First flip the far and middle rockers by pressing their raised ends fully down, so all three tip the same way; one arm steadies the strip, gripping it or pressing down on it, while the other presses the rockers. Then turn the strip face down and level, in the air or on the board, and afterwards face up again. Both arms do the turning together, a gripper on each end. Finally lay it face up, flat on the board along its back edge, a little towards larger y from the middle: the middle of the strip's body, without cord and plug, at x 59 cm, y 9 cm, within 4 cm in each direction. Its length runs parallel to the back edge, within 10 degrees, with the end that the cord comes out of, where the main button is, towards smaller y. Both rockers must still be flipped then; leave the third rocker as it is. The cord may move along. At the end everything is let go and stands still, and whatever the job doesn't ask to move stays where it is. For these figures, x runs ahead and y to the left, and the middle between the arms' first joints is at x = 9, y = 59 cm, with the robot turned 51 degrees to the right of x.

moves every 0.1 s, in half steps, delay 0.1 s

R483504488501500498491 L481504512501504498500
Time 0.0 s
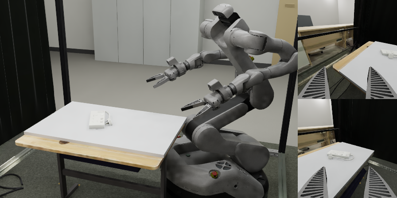C520 R502665769412537469467501594119e659614803 L547665646413538468466500594119e699610701

R468508476501502498491 L462508523499506497500
R443508458501502498500 L433510538497512497500
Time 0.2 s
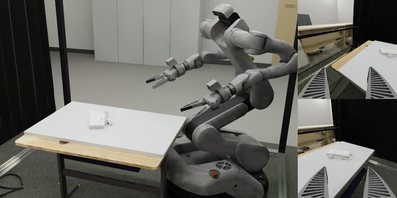C520 R500667768413539470468501595112e658617803 L545666647413539470467500594119e698613700

R426510446501502496500 L412514549497518497500
R415506440501504496500 L403512552497520497500
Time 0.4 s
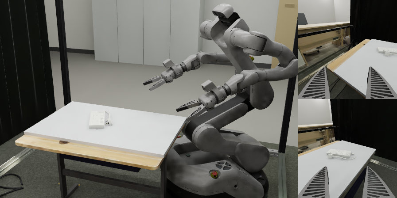C520 R495669763413541471469501595109e652627801 L539668652412540474472501596119e694621696

R412504438501504498500 L403514552498520495500
R413508441501504498500 L403514550496520494500
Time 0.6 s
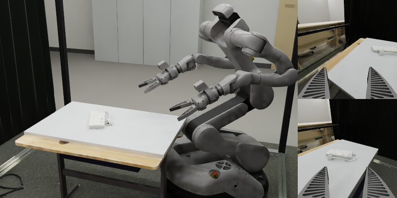C520 R487671757414543472470501595109e642639798 L529670658412542480479501598119e687633689

R412508443501504496500 L401514550495520496500
R414508444502504494500 L403516550496522494500
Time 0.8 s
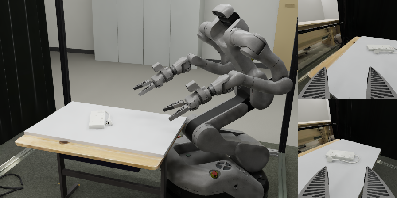C520 R479673751415545474471501596109e632648792 L520673664411544486486502599119e677643683

R412508443502506494500 L403518552496524494500
R414510444502506494500 L401516550496526494500
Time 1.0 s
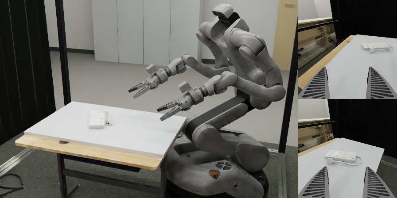C520 R471675745415547475473501596109e620654785 L511675670412547493494503600119e666650677

R414510444500506494500 L403518550496528492500
R416512444501506492500 L404518553496530492500
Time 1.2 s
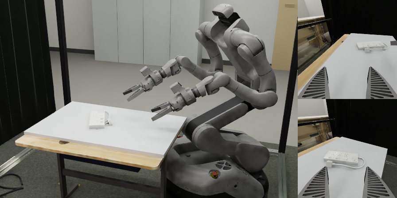C520 R463678740416550478475501597109e609657778 L501678675413549501504504600119e653655670

R418512443501506492500 L405520551495532492500
R422512446501506492500e403492438 L410522548495532490500
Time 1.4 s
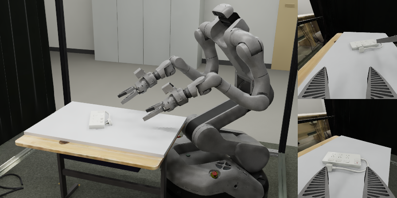C520 R455680735418553480477501597109e599658771 L492681682415552511515504599119e640657663

R425514450502506490500e406486443 L412522543495534490500
R431514456502506490500 L420520539495534492500
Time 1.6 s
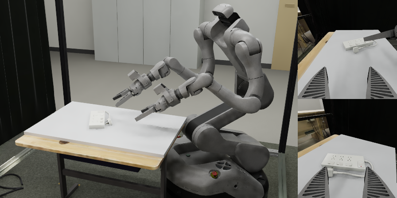C520 R448683730419556482479501598109e590657765 L484684688420556520527504596119e628657656

R437512456502506490500 L427518531493534491500
R447512464502506490500 L434516529495534492500
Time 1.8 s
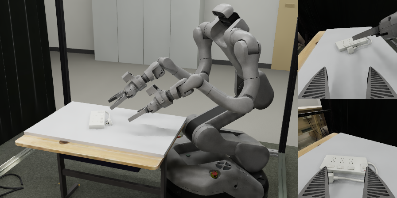C520 R441685726421560485481501598109e582655759 L477688693425560530540504592119e616653650

R451510472502508490500 L439514523495532492500
R457512478502508488500 L448516520495534490500
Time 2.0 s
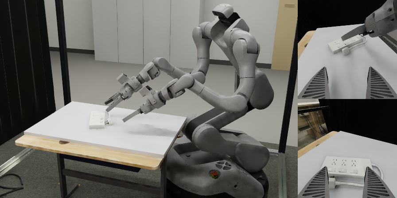C520 R436687723423563487484501599109e576651754 L472691697432563538551503586119e606648644

R461510478502506488500e436472477 L452512517495534490500
R469506485503506491500e446480489 L457508506496528494500
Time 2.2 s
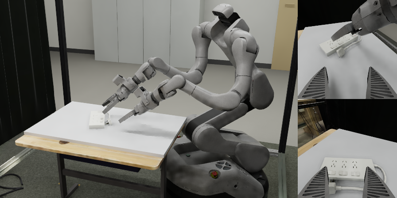C520 R432689720426567489486501599109e570648750 L468694701441567546562501578119e597642640

R474506497505506493500 L466502505496524494500
R482504496502504494500 L477504505498518495500
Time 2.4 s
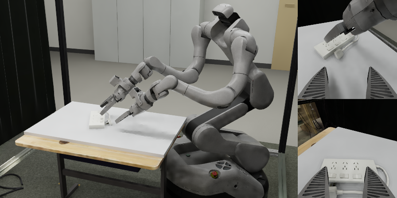C520 R430690720428569492489500599109e565646749 L465696702448569550570500572119e589637638

R490502492 L478498501499514497500
R493502495499502497500e480498508 L488500504498510499500
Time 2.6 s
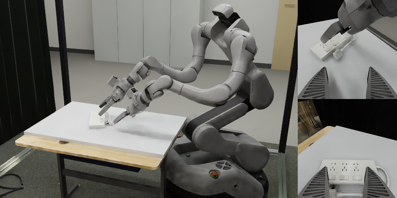C520 R428691719429570493490499599109e563644748 L463696703452570553574499568119e584633637

R496502499e481502512 L491498501498508499500
R494496506 L496498501
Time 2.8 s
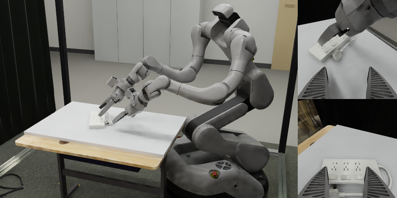C520 R428692718430571493490500600109e561644748 L462697703455571554576499565119e582631637

R496496499 L496496499
R497496497
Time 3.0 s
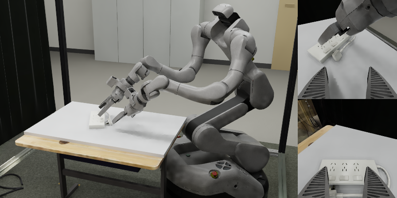C520 R428692719430571494491500600109e561644749 L462697703455571555577499564119e581630637

R499496497
hold
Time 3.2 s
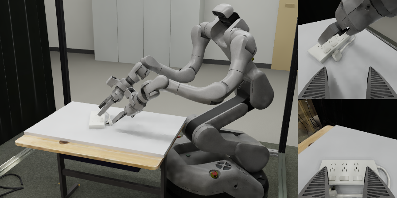C520 R427691719430571494491500600109e560644749 L462696703455571555577499564119e581630637

hold
hold
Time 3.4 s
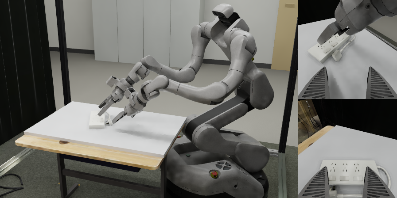C520 R427691719430571494491500600109e560644749 L462696703455571555577499564119e581630637

hold
R484500498
R467500497
R446500497
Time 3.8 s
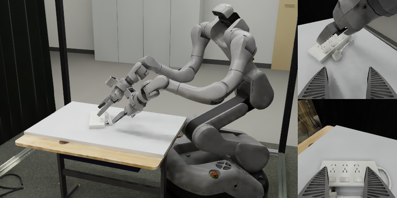C520 R426691719430571494491499600109e559644749 L462696703455571555577499564119e581630637

R436500496e433478516
R431506496e431478520
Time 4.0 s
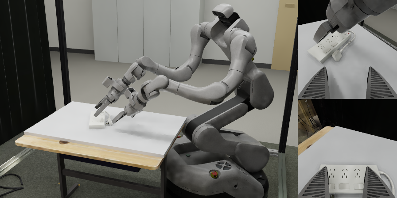C520 R421692717430572493490500600109e554642749 L462696703455571555577499564119e581630637

R428512510
R446530502
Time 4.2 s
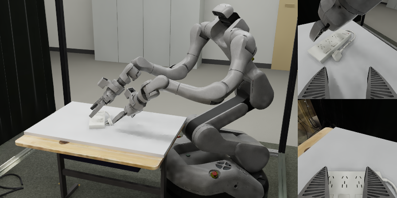C520 R414693718430571494491500600109e548640751 L462696703455571555577499564119e581630637

R462546499
R483546500
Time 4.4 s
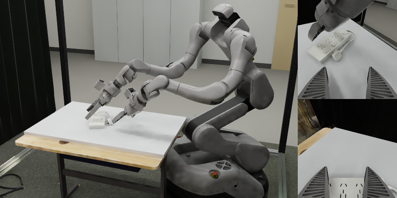C520 R410696718430571494491500600109e545638752 L462696703455571555577499564119e581630637

R494534504
R508518503e501512515
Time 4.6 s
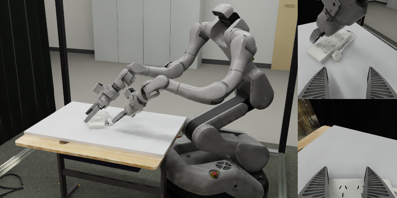C520 R408701717430571493491500600109e543638753 L462696703455571555577499564119e581630637

R518510504503498499500e506518519
R526506511503492499500
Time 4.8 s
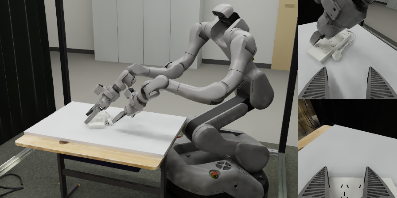C520 R409702717430571493490500600109e544640754 L462696703455571555577499564119e581630637

R536508507501486498500
R544512501501478498500
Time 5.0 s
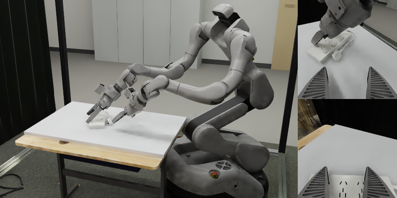C520 R411701717430571491487500599109e545642757 L462696703455571555577499564119e581630637

R547514500503470499500
R543514505503468499500
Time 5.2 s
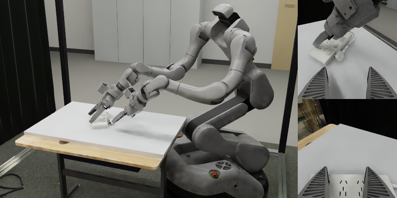C520 R415701716431570484478500598109e547646762 L462696703455571555577499564119e581630637

R541516510503470497500
R540516512503470497500
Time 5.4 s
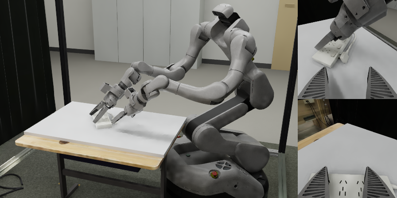C520 R417701715432570478469500595109e547648767 L462696703455571555577499564119e581630637

R540518512503470497500
R541518517503470497500
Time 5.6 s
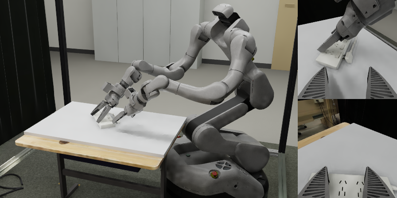C520 R422700715436570469456500590109e547651776 L462696703455571555577499564119e581630637

R543518517505470498500
R539520521505474498500
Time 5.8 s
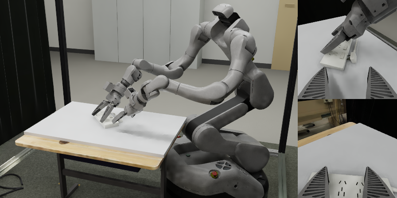C520 R425700715440570462447500585109e546651784 L462696703455571555577499564119e581630637

R537520522503480497500e494496575
R532520522503488497500e498496559
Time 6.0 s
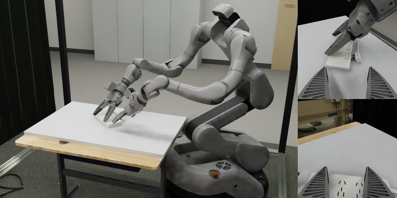C520 R428700715443570457439500580109e545651791 L462696703455571555577499564119e581630637

R525520524505492498500
R517502517505496498500
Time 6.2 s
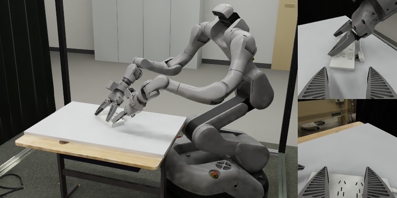C520 R430700716445570454436500577110e544651796 L462696703455571555577499564119e581630637

R513482511
R522454516503490497500
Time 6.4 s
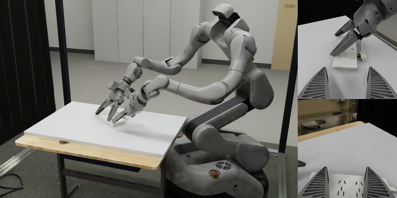C520 R432700718446571455435499576110e544650798 L462696703455571555577499564119e581630637

R527430518503482499500
R530446528504472499460
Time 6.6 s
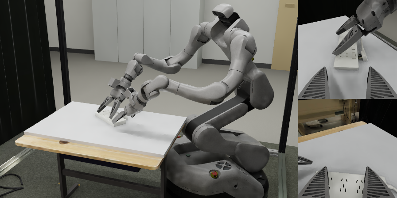C520 R435695718449572453432500573110e542649800 L462696703455571555577499564119e581630637

R537470528505466498460e466442600
R533482533506464500460e470434602
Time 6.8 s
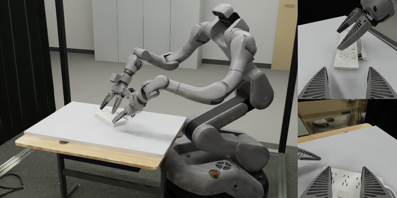C520 R440691719456573448423500564077e539645808 L462696703455571555577499564119e581630637

R518482538506466502460
R520488533506466502460
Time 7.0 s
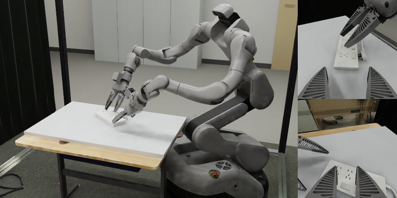C520 R445689722465574443415500553044e537638817 L462696703455571555577499564119e581630637

R519490530506466502468
R518492526506464500483
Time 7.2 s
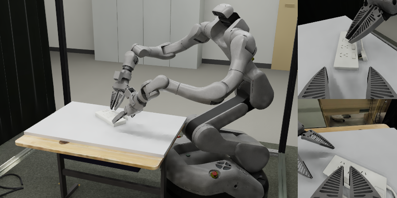C520 R449689724473575440409500542008e535633823 L462696703455571555577499564119e581630637

R517490523504464499500
R508486518504472501500
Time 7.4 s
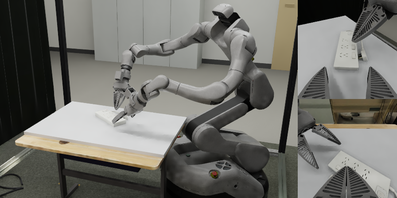C520 R452690726482577438404501529000e533629826 L462696703455571555577499564119e581630637

R503490514503480503500
R500492506501490503500
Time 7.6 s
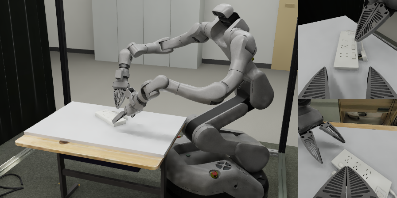C520 R454689727488577438402500519000e532627827 L462696703455571555577499564119e581630637

R494496504
R497500503
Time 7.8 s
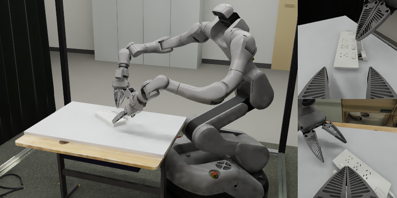C520 R454688728489577437401500517000e531626827 L462696703455571555577499564119e581630637

hold
hold
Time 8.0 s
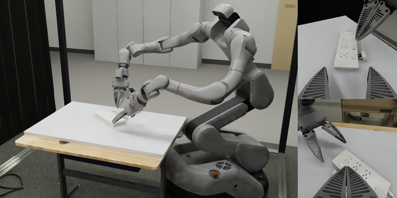C520 R454688728489577438401500517000e531626827 L462696703455571555577499564119e581630637

hold
hold
hold
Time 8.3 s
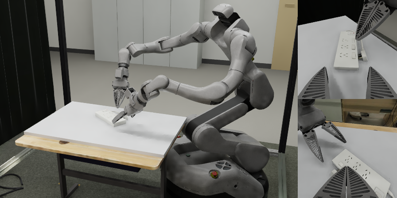C520 R454688728489577438401499517000e531626827 L462696703455571555577499564119e581630637

hold
R499504497 L492506505500502500500
R498508495500502500500 L483512511500504500500
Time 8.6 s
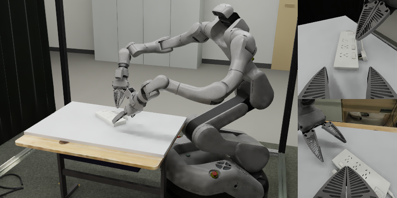C520 R453689728489577438401499517000e531626827 L461697704456571555577499564119e580630637

R498512493 L478516513500506500500
R498514495500504500500 L478516513
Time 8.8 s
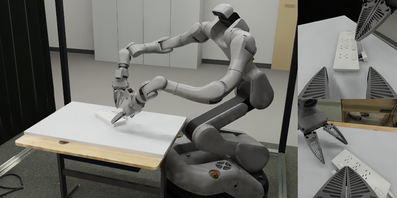C520 R453689727488577438401499517000e531626826 L460698705457571556578499562119e578629639

R499512497 L484510509500502500500
R501512498 L488510509
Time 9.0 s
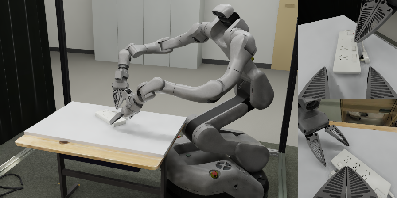C520 R453690727488577438402499518000e531627826 L458699706457571556579499561119e576629640

R499510496 L489512507500502500500
R499510497500502500500 L492510505
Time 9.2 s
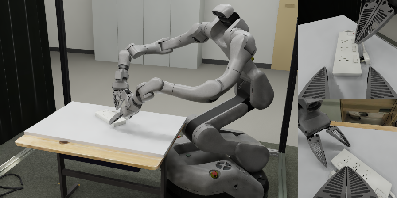C520 R453691727488577438402499518000e531627826 L457700708458571557580499560119e574628641

R499510497 L496508501
R499512496500504500500 L498510499
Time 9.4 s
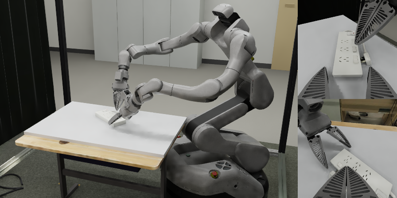C520 R453691726487577438402499519000e532628826 L456701708458571557580499560119e574628642

R499510497 L499510497
R501508496 L501508498
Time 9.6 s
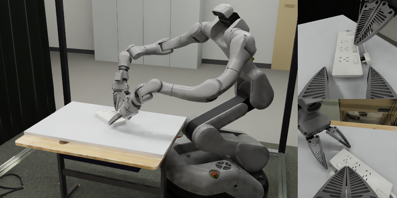C520 R452692726486577438402499520000e532628825 L456702708458571557580499560119e573628642

R499506496 L499510497
R497508497 L499510497
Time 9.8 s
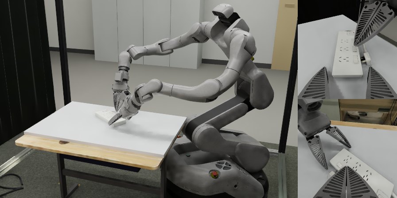C520 R453693726486577438402499520000e532628825 L456702708458571557580499560119e573628642

R497510497501502498500 L501510496
R497508497 L499508496
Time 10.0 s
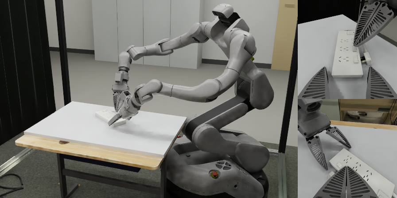C520 R452694725487577438402499520000e532629825 L456702709458571557580499560119e573628642

R497504497 L499508496
L499506496500498500460
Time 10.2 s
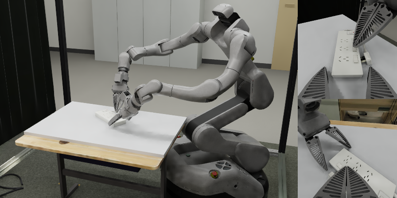C520 R452694725487578438402500521000e532629824 L456703709458571557580499560119e573628643

L499506496500498500460
R497502503 L501504498501500498460
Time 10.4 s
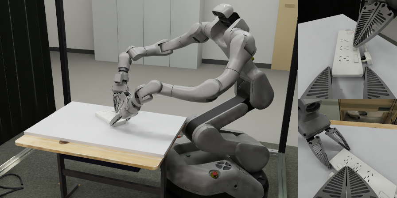C520 R452694725487577438402500520000e531629824 L456703708458571557580499560095e573628643

R497502503 L501502498501500498460
L501502498500500500460
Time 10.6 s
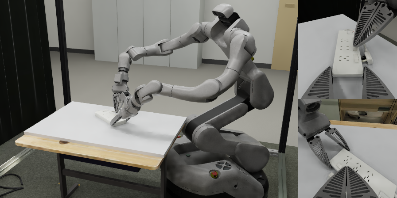C520 R452694725487578438402500521000e531629824 L456703708458571557580499560092e573628643

L503502499500500500460
hold
